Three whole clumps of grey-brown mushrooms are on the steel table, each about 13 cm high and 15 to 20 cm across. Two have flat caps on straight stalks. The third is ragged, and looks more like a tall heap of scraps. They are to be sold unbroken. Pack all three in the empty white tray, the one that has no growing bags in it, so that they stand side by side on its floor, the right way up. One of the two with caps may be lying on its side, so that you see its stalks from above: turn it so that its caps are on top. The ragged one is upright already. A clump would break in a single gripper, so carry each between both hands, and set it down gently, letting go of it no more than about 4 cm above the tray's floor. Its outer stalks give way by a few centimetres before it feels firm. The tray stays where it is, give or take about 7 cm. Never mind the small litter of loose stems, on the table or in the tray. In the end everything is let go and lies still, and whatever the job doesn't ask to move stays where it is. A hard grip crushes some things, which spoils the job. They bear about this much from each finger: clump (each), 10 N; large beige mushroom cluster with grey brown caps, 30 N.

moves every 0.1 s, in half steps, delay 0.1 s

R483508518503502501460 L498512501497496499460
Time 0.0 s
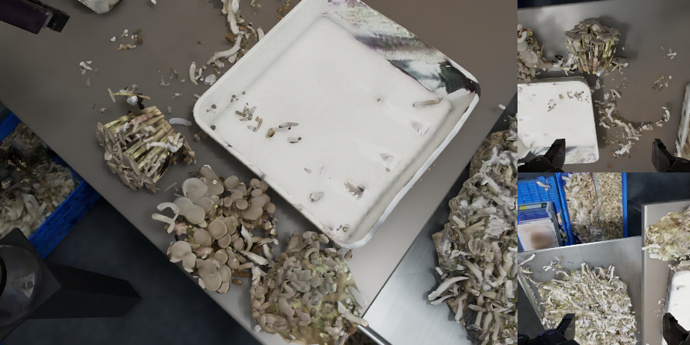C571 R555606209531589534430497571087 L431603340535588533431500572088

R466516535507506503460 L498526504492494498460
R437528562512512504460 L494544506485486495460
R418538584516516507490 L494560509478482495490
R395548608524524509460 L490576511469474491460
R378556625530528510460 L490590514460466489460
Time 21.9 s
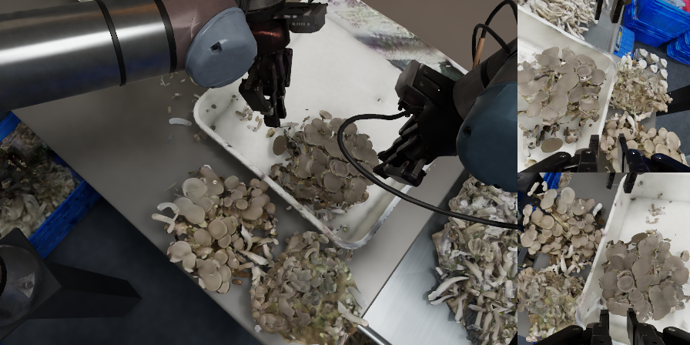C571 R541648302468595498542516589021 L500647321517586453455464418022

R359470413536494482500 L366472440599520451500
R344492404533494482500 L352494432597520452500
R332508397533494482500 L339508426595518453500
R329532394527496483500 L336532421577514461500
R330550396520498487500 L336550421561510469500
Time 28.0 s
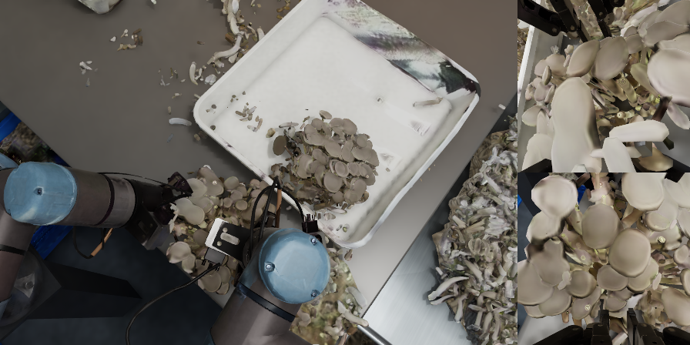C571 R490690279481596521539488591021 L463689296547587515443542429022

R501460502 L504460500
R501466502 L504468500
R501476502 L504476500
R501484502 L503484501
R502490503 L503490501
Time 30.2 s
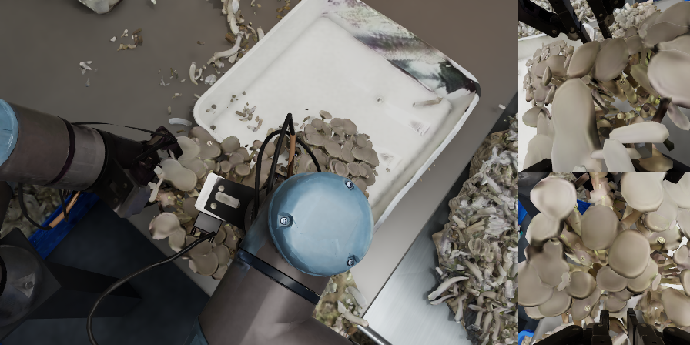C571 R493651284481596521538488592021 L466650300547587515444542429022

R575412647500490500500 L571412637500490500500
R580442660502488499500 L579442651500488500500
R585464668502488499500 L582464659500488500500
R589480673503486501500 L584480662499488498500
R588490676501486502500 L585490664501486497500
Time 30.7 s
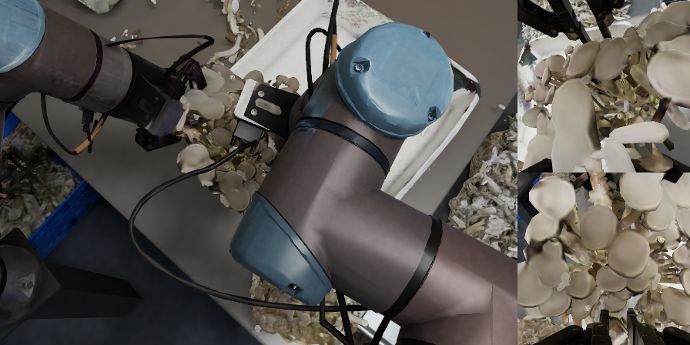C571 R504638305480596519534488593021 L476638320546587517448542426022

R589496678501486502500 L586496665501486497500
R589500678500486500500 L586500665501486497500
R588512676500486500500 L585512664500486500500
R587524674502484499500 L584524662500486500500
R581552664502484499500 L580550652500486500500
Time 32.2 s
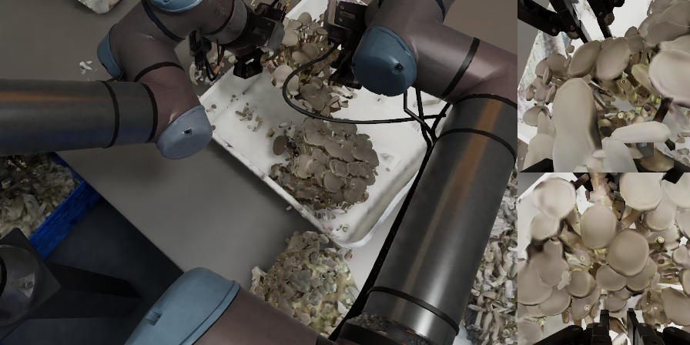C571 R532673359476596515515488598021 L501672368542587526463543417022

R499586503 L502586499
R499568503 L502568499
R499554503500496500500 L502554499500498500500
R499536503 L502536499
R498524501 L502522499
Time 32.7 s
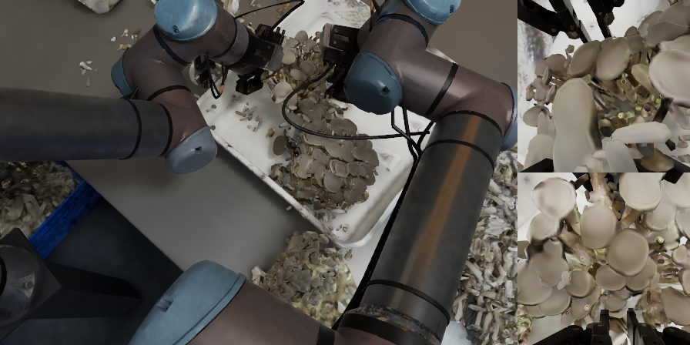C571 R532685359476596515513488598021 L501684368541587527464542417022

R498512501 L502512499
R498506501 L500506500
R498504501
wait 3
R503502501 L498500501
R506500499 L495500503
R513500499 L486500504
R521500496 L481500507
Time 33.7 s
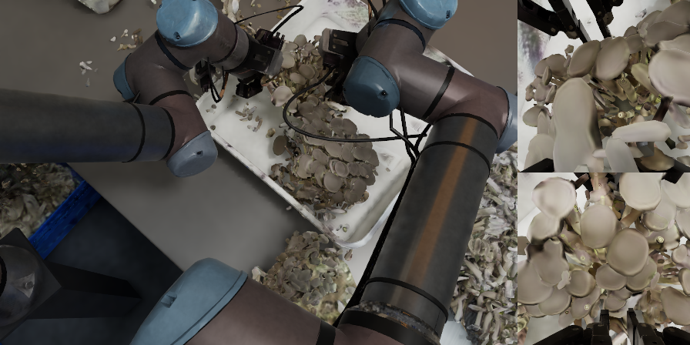C571 R532687359475596514512488599021 L501687368541587527465542417022

R525474494 L477472509
R525448494502502499500 L477444509
R521410492503506501500 L482408509497502499500
R515376493504510500500 L487380510496504500500
R509338480507516500500 L494346499493508500500
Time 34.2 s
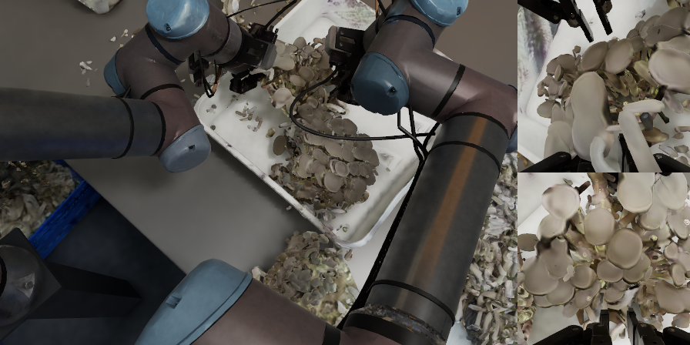C571 R534683358475596514513489599021 L498682369541587526464542417022

R507318465507520500500 L497324488491510501500
R502330419507526500500 L497334446489512502500
R499348376507528500500 L495352409488514503500
R495394333508532502500 L494394369486516504500
R492430305510532501500 L495432341486518504500
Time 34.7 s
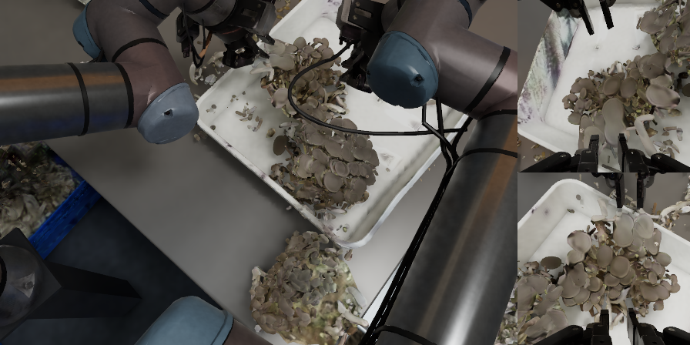C571 R535660350477595520523486596021 L498659364542589520459538417022

R489460285512534500500 L496460323486518504500
R487480275512534500500 L496482314484518505500
R485490271512534500500 L495492310485518507500
R486494269512534500500 L496496307485518507500
R486498269512532500500 L495500306486518508500
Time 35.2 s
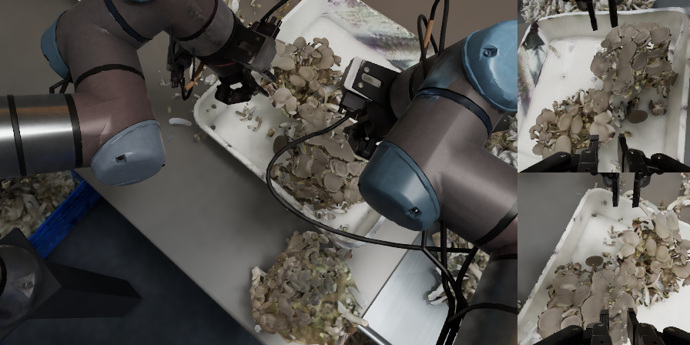C571 R533653319480594529539481590021 L498653338541591509451530418022

R486502269509532499500 L495502303488516507500
R485506271509528499500 L495508298490514506500
R485512271509526499500 L494512297490514506500
R488522279506518499500 L492520298493510504500
R489530288504512500500 L491528299495506503500
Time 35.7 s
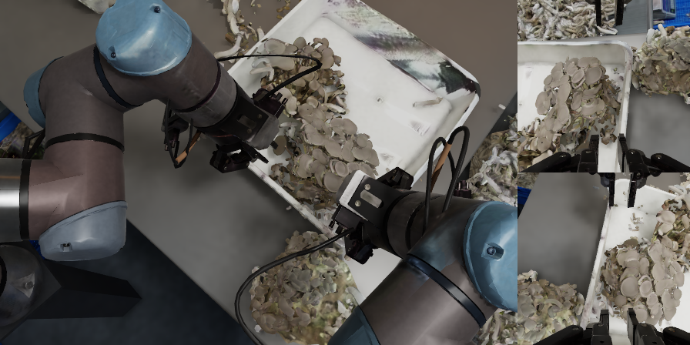C571 R531653284485592536553477582021 L498653308538592500443523421022

R492542312502506499500 L492542319
R491554334 L491552338
R493564375 L492562378
R494570407 L495568412
R497554443 L497554446
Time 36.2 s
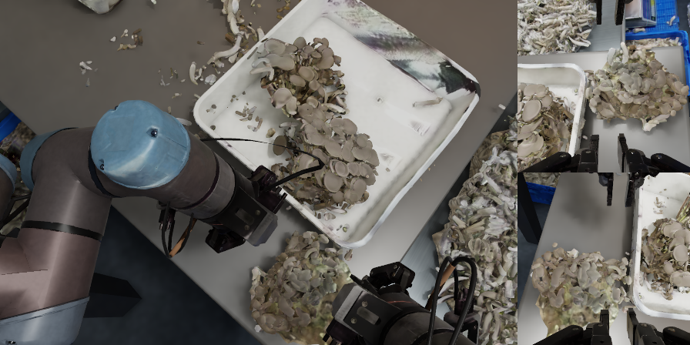C571 R530660257486592537556476580021 L496660282537593497441521422022

R501538467 L499538468
R501520483 L499524484
R502510492 L500512493
R502502496 L501506497
hold
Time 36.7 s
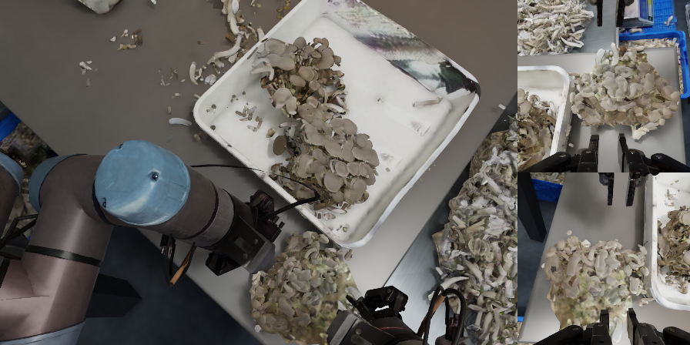C571 R529666252486592537556476580021 L496665276537593497441521422022

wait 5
R500524500 L501524502
R502548499 L501548502
R502580499 L501578502
R501606497 L501602502
R501622497 L501618502
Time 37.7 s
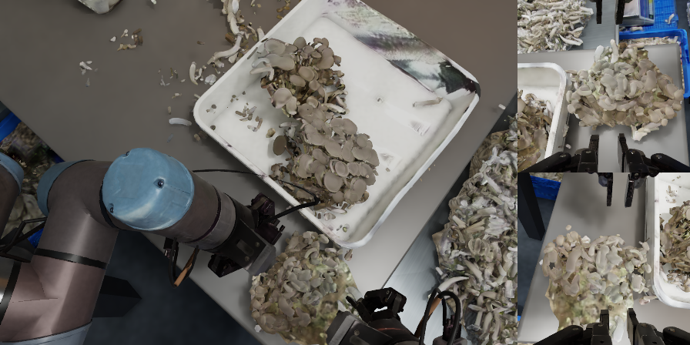C571 R530670252487592538556475579021 L496670276537593497441521422022

R499630498500502500500 L501628502
R492624503 L505622497
R485614507 L512612493
R475588516 L521586485
R463564523 L530562477
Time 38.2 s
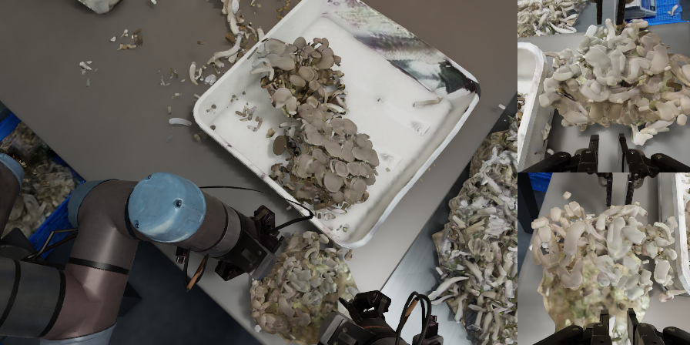C571 R530688252488592538556475579021 L497688276537593497441521422022

R464542525 L532538476
R465524524 L530522477
R475514516 L524510482
R483508511 L516504488
R489506505 L509500492
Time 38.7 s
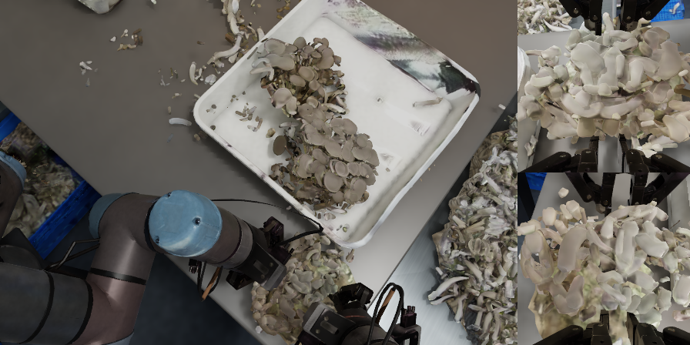C571 R525694255488592538556475579021 L501694273537593497441521422022

R492504503 L506500494
R496504500 L503498498
R496504500
R496504500
R497502499
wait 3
R497500502 L502500499
R495500503 L504500495
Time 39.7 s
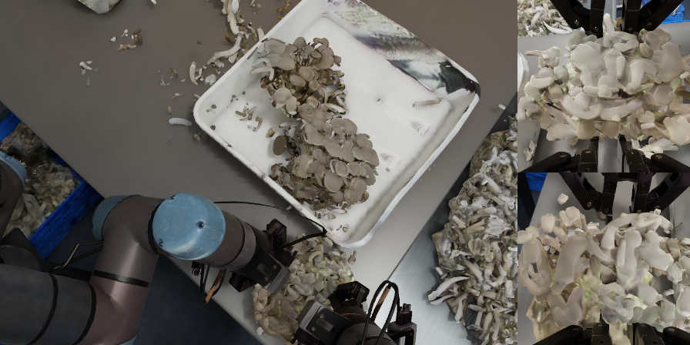C571 R524694256488592538556475579021 L502694272537593497441521422022

R495498503 L505498497
R495498503 L503498498
R497492502 L503494498
R498488501 L503488498
R498478501 L503478498
R499468503 L503468498
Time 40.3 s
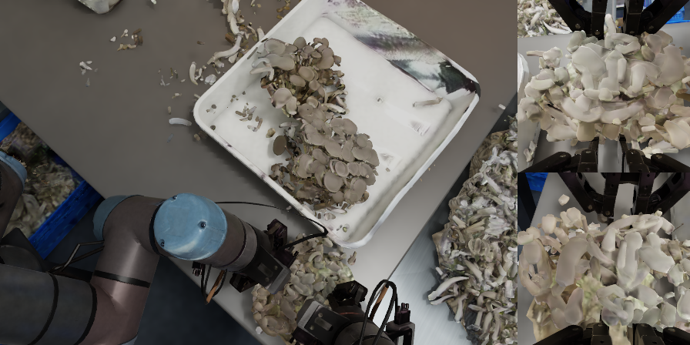C571 R524694256487592537556476579021 L502694272537593497441521422022

R499462503 L503464498
R499460503 L503460498
R499466503 L501468497
R499476503 L501476497
R499484503 L501486497
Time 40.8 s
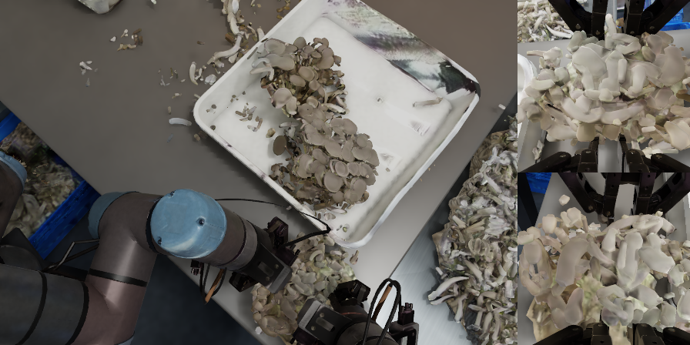C571 R523690256488592537556476579021 L502690272537593497441521422022

R501490502 L503490498
R501492502 L503494498
R501494502 L503496498
R501494502 L503496498
R501496502 L503496498
R501480502 L502480499
R503464501 L502464499
R503440501 L502442499
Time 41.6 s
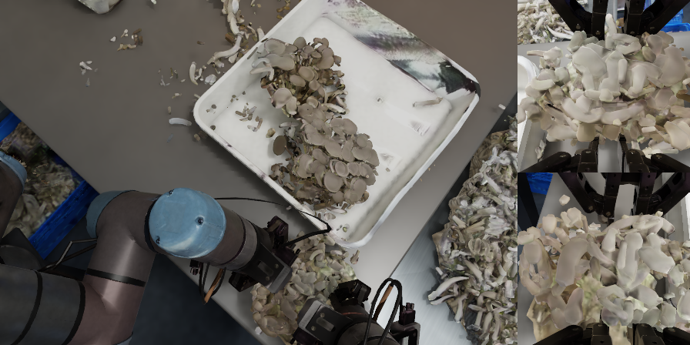C571 R523688256487592537556476579021 L502688272537593497441521422022

R503424501 L502424499
R502402503 L503404501
R503388505 L504390502
R507370515 L509372511
R512358523 L513360520
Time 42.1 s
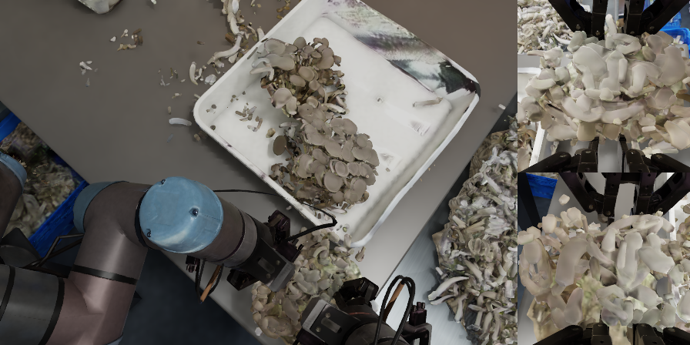C571 R524677256487592537556476579021 L503677272537593497441521422022

R524352546 L526354545500504500500
R537348567500502500500 L538350566
R551366593500506500500 L555368596499508498500
R562384615500510500500 L569386619499510498500
R572416632502514499500 L582418640499514498500
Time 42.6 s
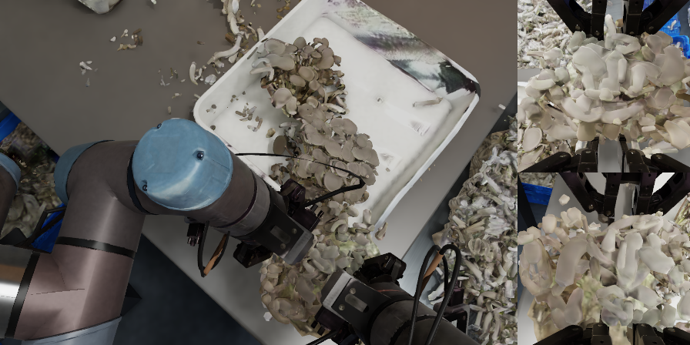C571 R528656263488592537557476578021 L507656280537593497440521423022

R580442644502516499500 L590444653500516500500
R581464650503518501500 L596468662500520500500
R584480655503520501500 L598482665500522500500
R584488655501522502500 L600492669500522500500
R584492655500524500500 L600498669500524500500
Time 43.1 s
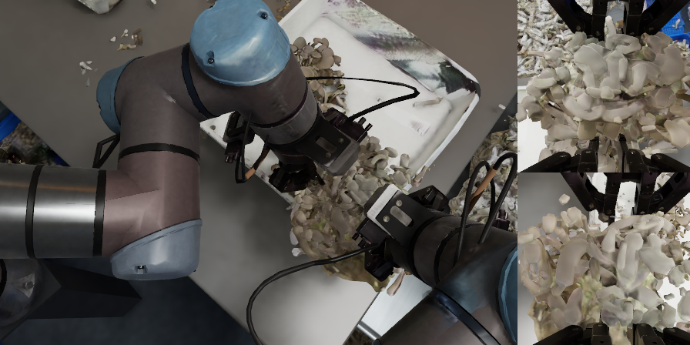C571 R540648284491592538564476573021 L521648302536593494433521429022

R584496655500524500500 L600500669500524500500
R583496656500526500500 L600502669500526500500
R583496656502526499500 L600502669500526500500
R583496656502526499500 L600504669499526498500
R583502656502526499500 L602508668499528498500
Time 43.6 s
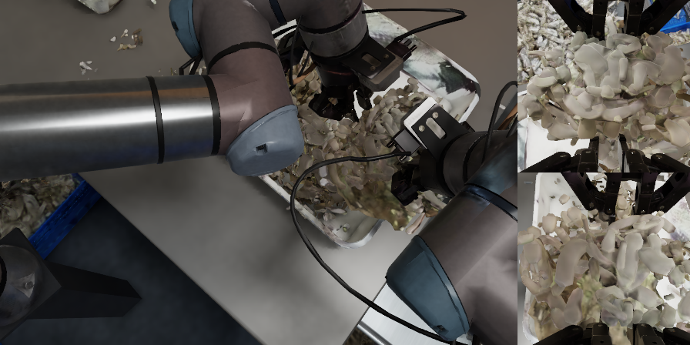C571 R553648307496592539573476564021 L536647327535593489425521438022

R583508656502526499500 L602514668499528498500
R579526651502526499500 L598534663500528500500
R576544648502526499500 L596552659498526501500
R568576632500526500500 L586584642498526501500
R559602619500524500500 L578610626498524501500
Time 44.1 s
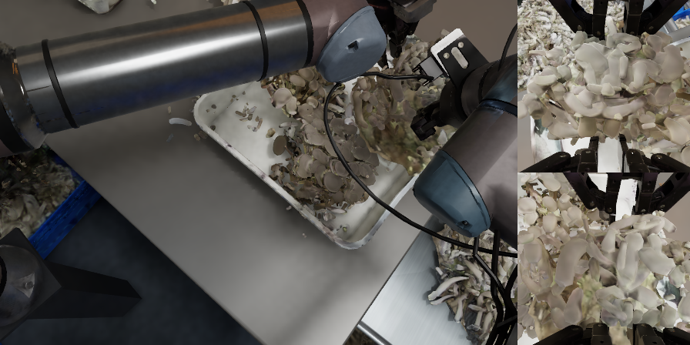C571 R565651329502592539581476553021 L551650352534593484417522449022

R544624590500522500500 L560632597500522500500
R533636569502520499500 L547646572500520500500
R520638544502518499500 L532648548500518500500
R511634529502516499500 L522644531500516500500
R504622514502512499500 L513632518498514501500
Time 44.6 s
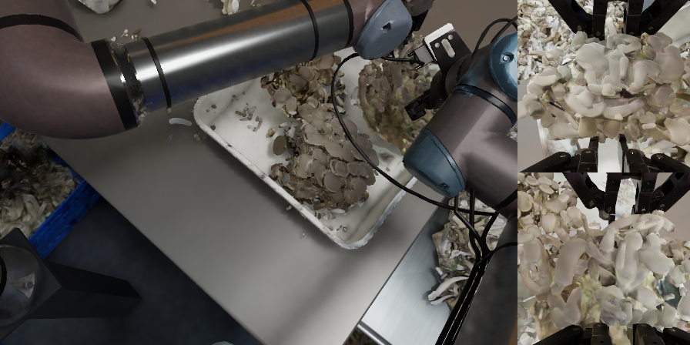C571 R572669342506592539587476544021 L560668367532593481412522459022

R500612507500510500500 L508622509498510501500
R499594503500508500500 L505604504498508501500
R498582501500506500500 L503592501498506501500
R498564501 L502574499
R498552501 L501560497
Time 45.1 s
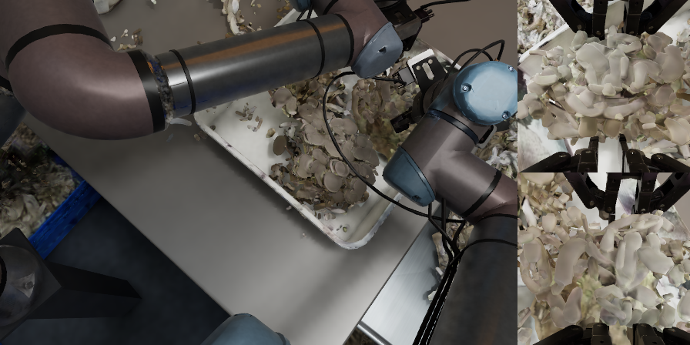C571 R572686344508592538589476539021 L562685368531593478409522464022

R498534501 L499542498
R499520503 L499530498
R499510503 L499518498
L499512498
L499510498
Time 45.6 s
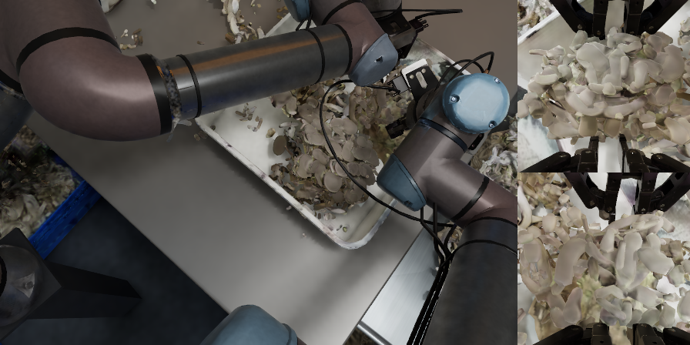C571 R572691344509592538589476538021 L562690369531593478409522464022

L499508498
L499508498
L499508498
R502496496 L497506502
R503496493 L496506505
R508496486 L493506511
R511494479 L490506518
R513464480 L489480521
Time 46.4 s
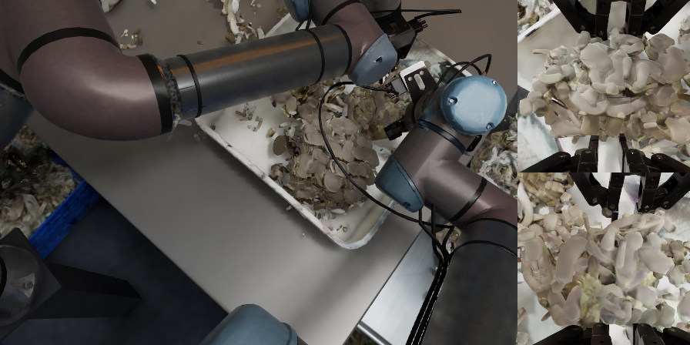C571 R571692343508592538589476539021 L562690369531593478409522465022

R515438479 L488454522
R511402484 L490418518
R509374488 L493384511
R510338489 L495344510
R510312489 L493320511
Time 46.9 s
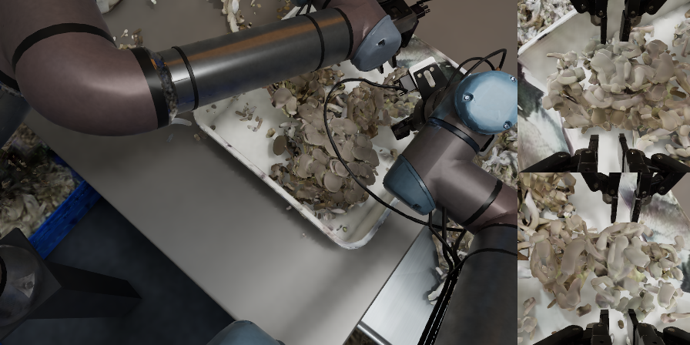C571 R572683340508592538589476539021 L561682371530593478409521465022

R517302471 L486312530
R523300450 L477310550
R528316438 L472324562
R531332432 L468344567
R527356441 L470374558
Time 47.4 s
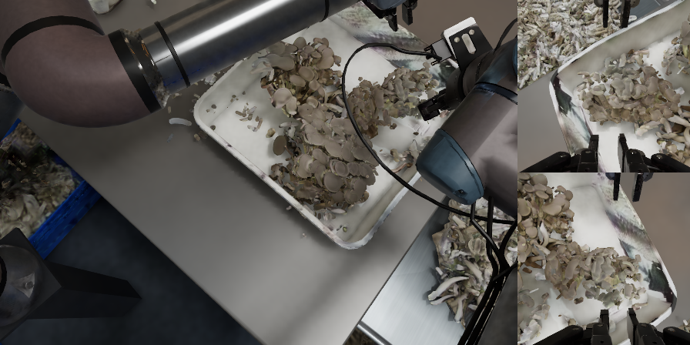C571 R574657336508592538589476539021 L559654376531593478409522465022

R523376450 L476392548
R517410466 L480428532
R512438478 L486458518
R508462486 L489480509
R506476491 L494494506
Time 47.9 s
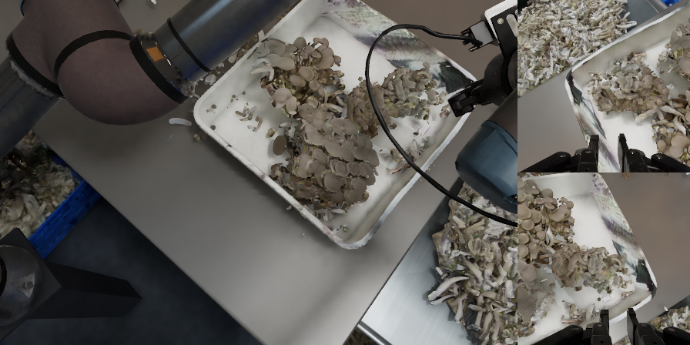C571 R577641329508592538589476539021 L556639383531592478409522464022

R506484494 L496500505
R505488497 L498504504
R505490497 L498506504
R503492498 L499504503
R502496499 L499504503
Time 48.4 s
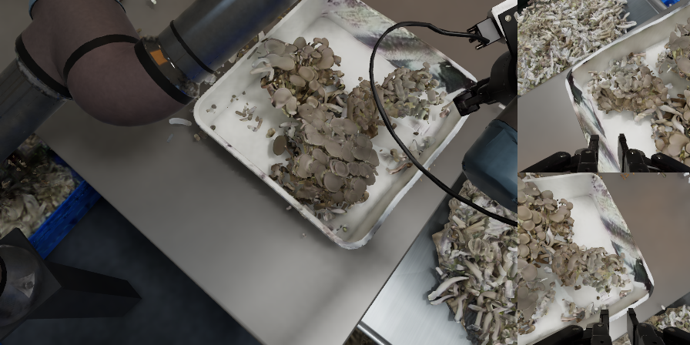C571 R578639329509592538589476539021 L556638383531592478409522464022

hold
hold
hold
hold
hold
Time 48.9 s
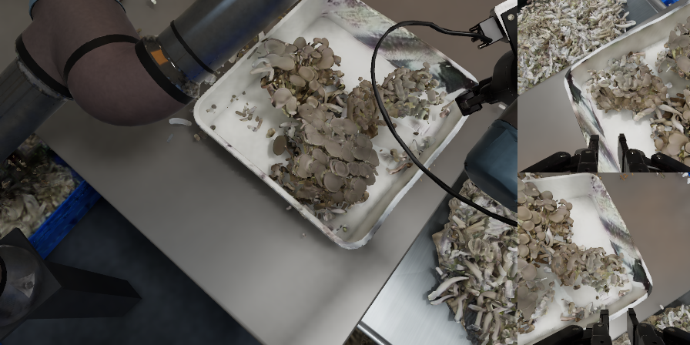C571 R578638328509592538589475538021 L555639384531593478409522464022

L502496499
L502494499
L502494499
L500494500
L500494500
L500496500
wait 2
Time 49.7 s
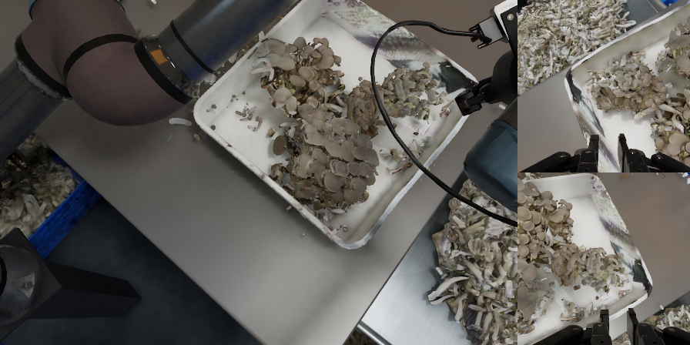C571 R578638328509592538589475538021 L555639384531593478409522464022

hold
hold
hold
hold
hold
